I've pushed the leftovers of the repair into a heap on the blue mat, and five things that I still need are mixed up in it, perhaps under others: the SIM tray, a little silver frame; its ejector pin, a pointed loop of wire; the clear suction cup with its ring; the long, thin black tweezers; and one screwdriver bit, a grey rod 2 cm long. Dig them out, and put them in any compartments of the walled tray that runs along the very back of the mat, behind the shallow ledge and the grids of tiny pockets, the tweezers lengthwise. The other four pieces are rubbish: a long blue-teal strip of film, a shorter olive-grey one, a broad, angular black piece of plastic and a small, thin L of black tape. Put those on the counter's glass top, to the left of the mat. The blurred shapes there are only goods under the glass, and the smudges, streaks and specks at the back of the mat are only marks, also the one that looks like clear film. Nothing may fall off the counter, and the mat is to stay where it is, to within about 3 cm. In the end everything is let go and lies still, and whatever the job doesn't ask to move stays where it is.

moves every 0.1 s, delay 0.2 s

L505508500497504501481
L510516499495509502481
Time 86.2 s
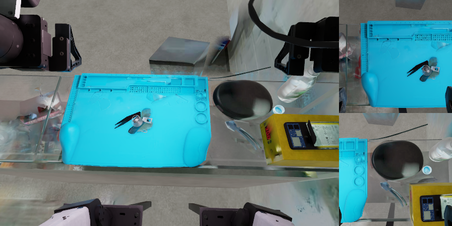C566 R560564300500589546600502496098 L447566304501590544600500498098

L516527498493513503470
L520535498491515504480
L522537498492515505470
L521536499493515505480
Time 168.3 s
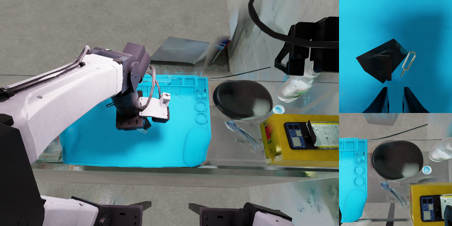C566 R560564300500589546600502496098 L475629297498600497508497400016

L506494508503501499500
L505495506
L503497503
hold
hold
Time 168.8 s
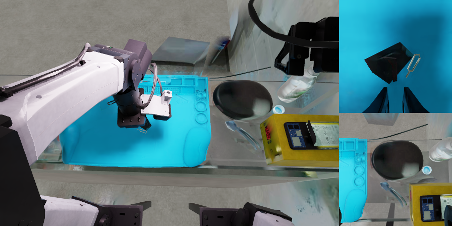C566 R560564300500589546600502496098 L477627298499600500507500400016

hold
L500506500
L500511500
L500515499
L499518496
L498516493
L499514494
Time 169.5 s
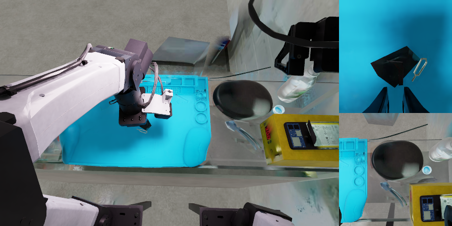C566 R560564300500589546600502496098 L477629300500600502507502400016

L499513495
L499515495
L498513494
L498512494
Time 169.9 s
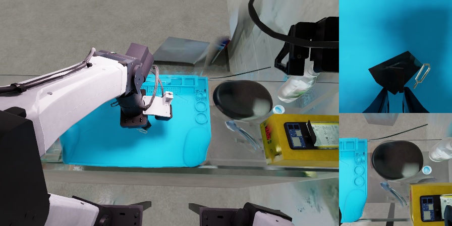C566 R560564300500589546600502496098 L478631300500600502507502400016

L498510494
L498509494
L498508493
L498507492
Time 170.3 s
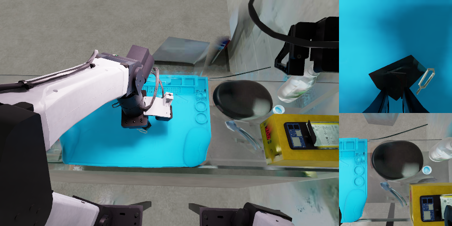C566 R560564300500589546600502496098 L478633301500600502507502400016

L497507492
L497507492
L498505493
L499503496
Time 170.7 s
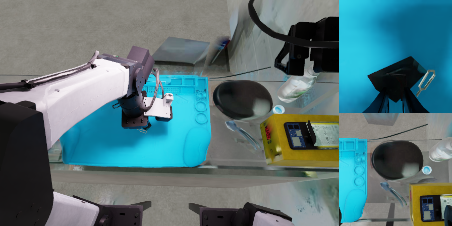C566 R560564300500589546600502496098 L478634300500600502507502400016

L499501498
hold
hold
hold
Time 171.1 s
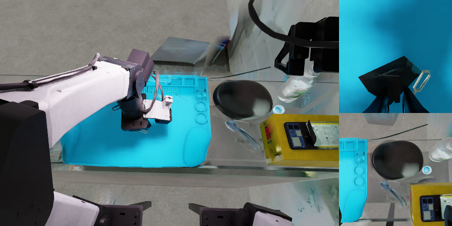C566 R560564300500589546600502496098 L477635299499600500507500400016

hold
L500500500500500500484
L500500500500500500484
hold
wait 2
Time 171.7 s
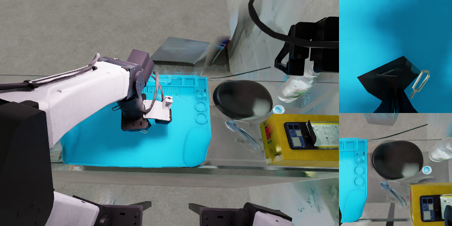C566 R560564300500589546600502496098 L477635299499600500507500400004

hold
L501495502
L501490503
L500480501
L500471501
L500474502
L500479501
L500485501
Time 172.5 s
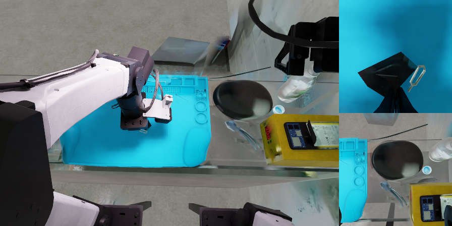C566 R560564300500589546600502496098 L477633298499600498507498400004

L501488501
L501488503
L501488504
L501490504
